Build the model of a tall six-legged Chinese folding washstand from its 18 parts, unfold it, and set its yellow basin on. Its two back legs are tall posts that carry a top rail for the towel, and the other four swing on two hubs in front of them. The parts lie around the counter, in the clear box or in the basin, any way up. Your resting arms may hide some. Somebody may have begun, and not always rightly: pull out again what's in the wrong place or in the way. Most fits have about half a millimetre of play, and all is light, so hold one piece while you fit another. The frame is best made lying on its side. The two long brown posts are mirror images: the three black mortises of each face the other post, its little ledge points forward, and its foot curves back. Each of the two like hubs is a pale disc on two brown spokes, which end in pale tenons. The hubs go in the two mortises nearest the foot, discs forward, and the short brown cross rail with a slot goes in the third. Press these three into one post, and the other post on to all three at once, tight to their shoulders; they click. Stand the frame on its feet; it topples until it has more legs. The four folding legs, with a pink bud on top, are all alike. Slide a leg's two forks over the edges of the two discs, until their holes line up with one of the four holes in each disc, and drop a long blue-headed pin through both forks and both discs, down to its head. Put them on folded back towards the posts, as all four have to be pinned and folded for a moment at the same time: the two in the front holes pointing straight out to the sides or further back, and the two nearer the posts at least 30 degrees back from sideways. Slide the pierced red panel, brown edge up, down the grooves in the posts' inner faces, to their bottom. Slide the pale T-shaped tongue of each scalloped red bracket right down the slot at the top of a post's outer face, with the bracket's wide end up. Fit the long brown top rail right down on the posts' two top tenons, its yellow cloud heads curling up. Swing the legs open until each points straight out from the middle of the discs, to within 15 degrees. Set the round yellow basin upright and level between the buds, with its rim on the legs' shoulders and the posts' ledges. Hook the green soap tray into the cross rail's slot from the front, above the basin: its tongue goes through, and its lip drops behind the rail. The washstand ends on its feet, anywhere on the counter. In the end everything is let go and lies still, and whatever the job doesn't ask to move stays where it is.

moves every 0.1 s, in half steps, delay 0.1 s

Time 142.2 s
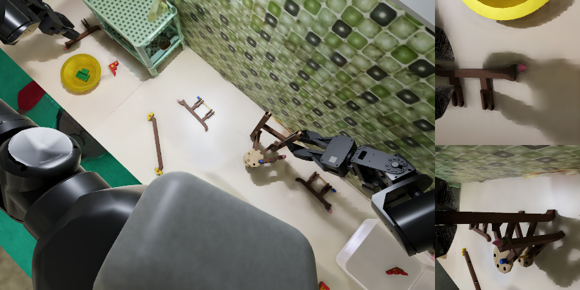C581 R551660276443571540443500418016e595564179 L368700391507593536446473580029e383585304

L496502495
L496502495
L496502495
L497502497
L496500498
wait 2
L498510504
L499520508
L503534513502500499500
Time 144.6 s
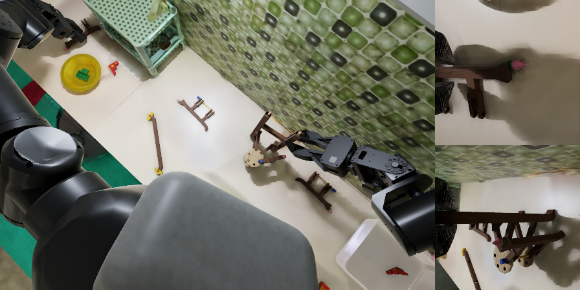C581 R551660276443571540443500418016e595564179 L368711396507593537446472579017e392599309

L500500500500500500488
L500500500500500500487
L500500500500500500487
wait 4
L500488500
L500476500
L502454490500498494490
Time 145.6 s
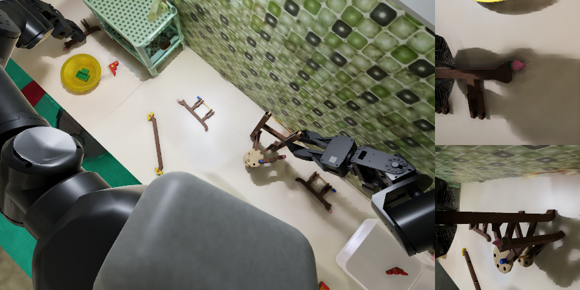C581 R551660276443571540443500418016e595564179 L368710395506593536446473580013e390597308

L509440479504498489490
L512428450503494482490
L518424423500492476490
L535432406495484470490
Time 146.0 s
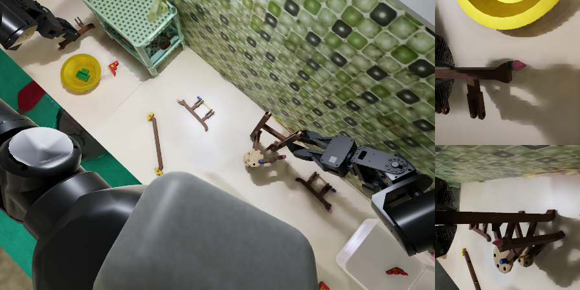C581 R551660276443571540443500418016e595564179 L369699387514592537442477578013e382583301

L552444397491480465490
L577462396481474466490
L587474396474468467490
L605478404470466468490
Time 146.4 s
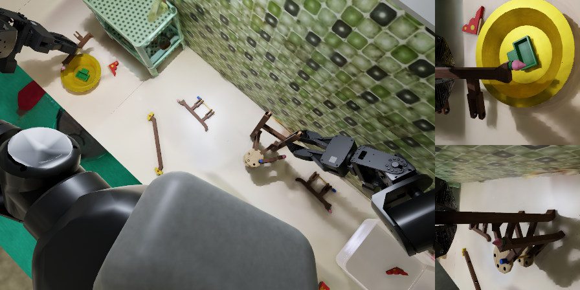C581 R551660276443571540443500418016e595564179 L380690366528591531426500567013e374568289

L605480404467464471490
L606480406465466472490
L605480404465466472490
L605482407463466476490
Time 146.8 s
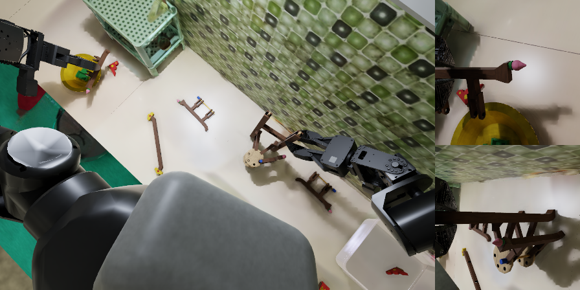C581 R551660276443571540443500418016e595564179 L401687345541590518414531540013e372562282

L605484404461466476490
L605482404460466479490
L599484401459466480490
L600486398456468480490e494506490
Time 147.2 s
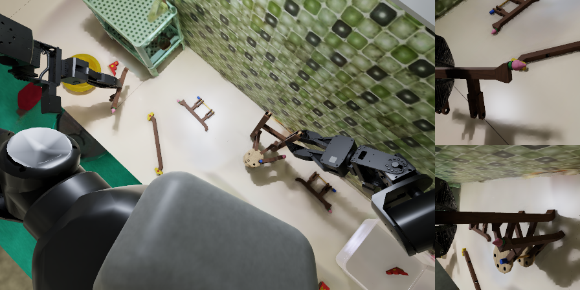C581 R551660276443571540443500418016e595564179 L422684326552585505415552504013e371560280

L597488395454470484490e495508494
L601486397453470485490
L603486396453470485490
L600488393450472488490
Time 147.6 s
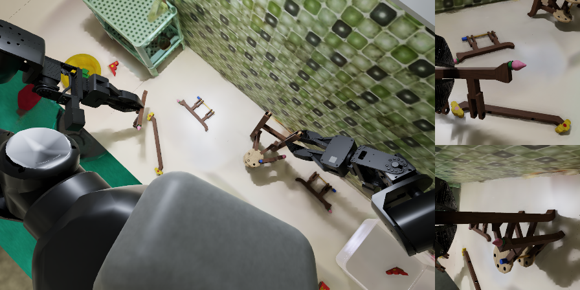C581 R551660276443571540443500418016e595564179 L442681306563578492425557466013e371561279

L600488390448474489490
L602486391448474489490
L600486390447476490490
L599486388445478492490e505550533
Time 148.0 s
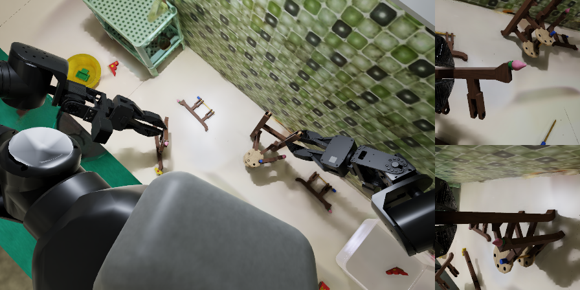C581 R551660276443571540443500418016e595564179 L462679286571567480440543432013e372565285

L602484388445480495490e510560539
L604486403447480493490
L603488411448480492490
L594506456457480490490
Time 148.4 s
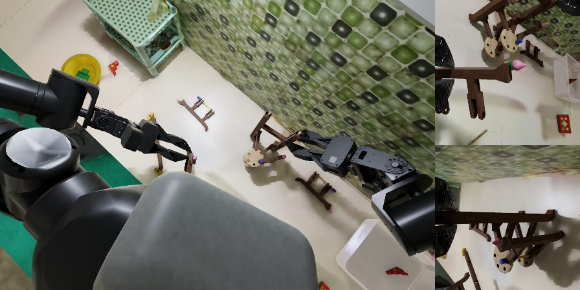C581 R551660276443571540443500418016e595564179 L482677267578555470456515412013e376577294

L590518491465480488490
L580544547478476487490
L580552574484474485490
L578562591493474482490
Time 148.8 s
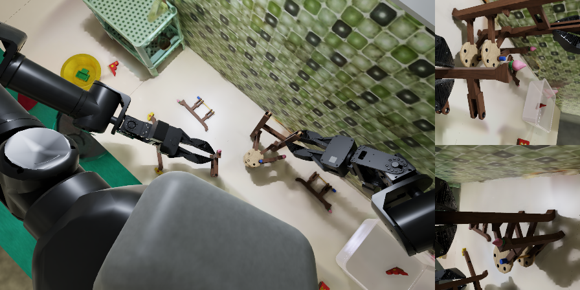C581 R551660276443571540443500418016e595564179 L500682270588540474473496404013e388595306

L579560588500476482490
L573552569503478485490
L567540553507482486490
L546524523505490490490
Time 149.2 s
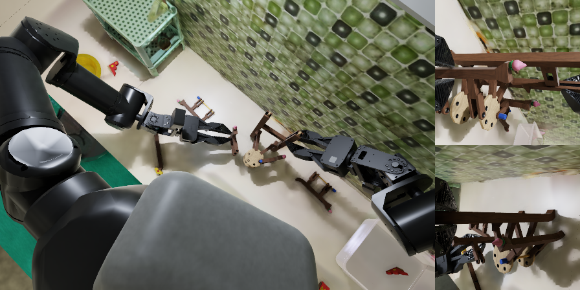C581 R551660276443571540443500418016e595564179 L515693286595529490490498400013e403611312

L531514508503494495490
L516504500e521512503
L507498499e512502505
hold
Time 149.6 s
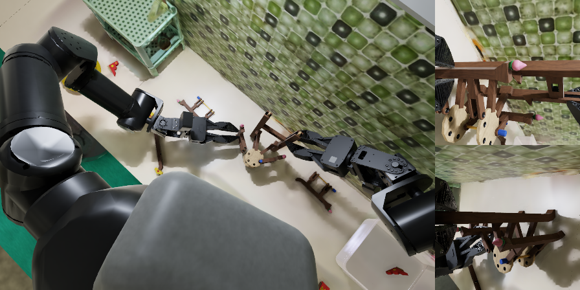C581 R551660276443571540443500418016e595564179 L520695288596526495494500400013e410616313

hold
hold
L503498503
hold
hold
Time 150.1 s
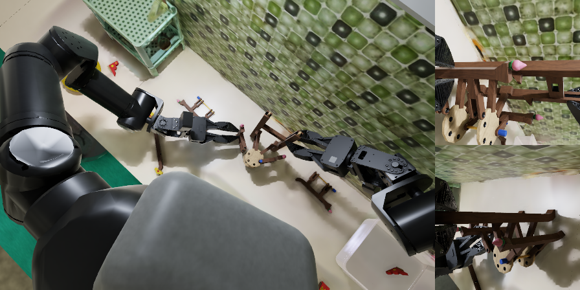C581 R551660276443571540443500418016e595564179 L520695288596526495494500400013e410616313

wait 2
L502498499
L503500497
L506500492
L508502488
L508500485
L507500483
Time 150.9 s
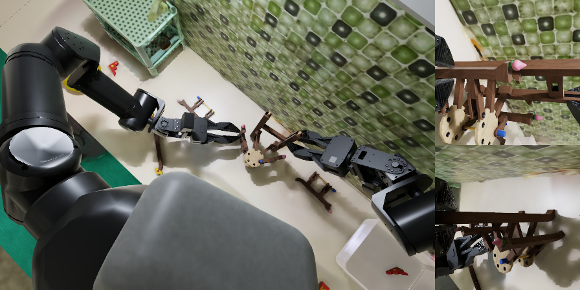C581 R551660276443571540443500418016e595564179 L522695288597526495495501400013e411617313

L508500482
L508500482
L507500483
L505500488
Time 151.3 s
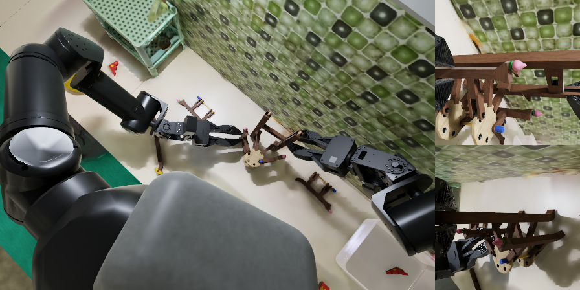C581 R551660276443571540443500418016e595564179 L523695285597526495495501400013e412618313

L501500492
L500500494
L499500496
L499500496
L499500496
L499500496
L499500496
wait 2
L500500500500498500520
L500500500500498500520
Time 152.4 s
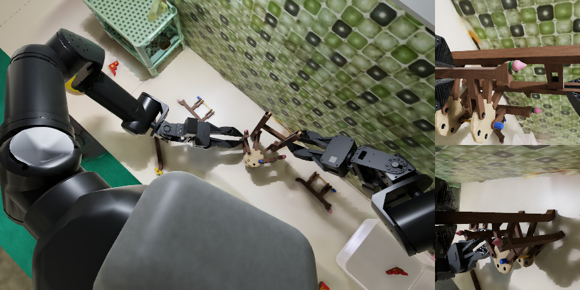C581 R551660276443571540443500418016e595564179 L524695284597526495495500400014e412618313

L500500500500500500517
L503500500502500499507
hold
hold
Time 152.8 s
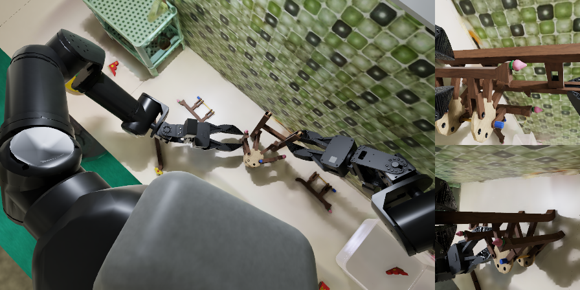C581 R551660276443571540443500418016e595564179 L524696284597526495495501400031e412618313

hold
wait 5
L489496502
L477494501
L459494496498502501500
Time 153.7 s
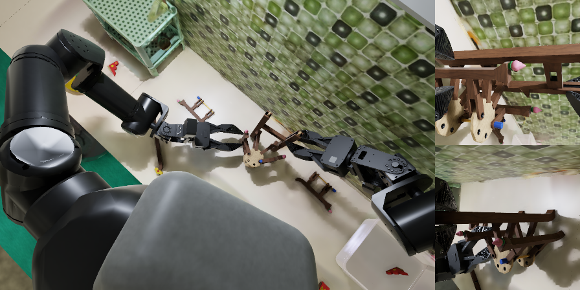C581 R551660276443571540443500418016e595564179 L523695284597525496495501400031e412618313

L444494485
L429496461496504501500
L422500438493508501500
L413510409490512501500
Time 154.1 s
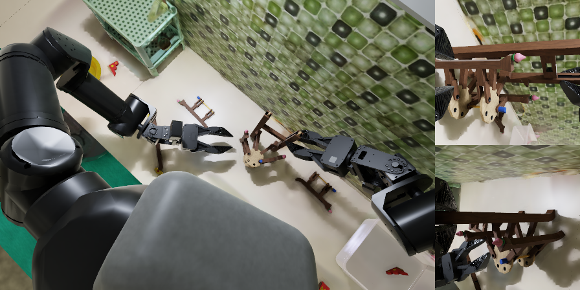C581 R551660276443571540443500418016e595564179 L512693279597524492492500400031e406616311

L410514393490512501500
L405524384494512508494
L408526384497510515494
L408528387503506521495
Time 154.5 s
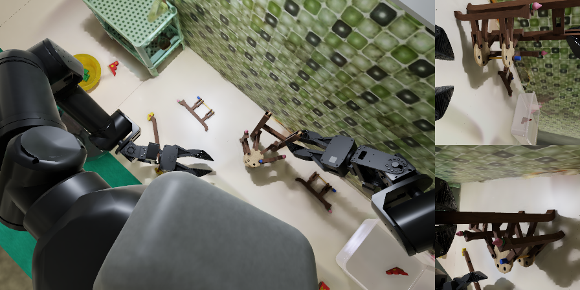C581 R551660276443571540443500418016e595564179 L495696258595526483484496401029e401617308

L405532387507504526500
L410530393506504529500
L417526400506504529500
L436518423505502522500
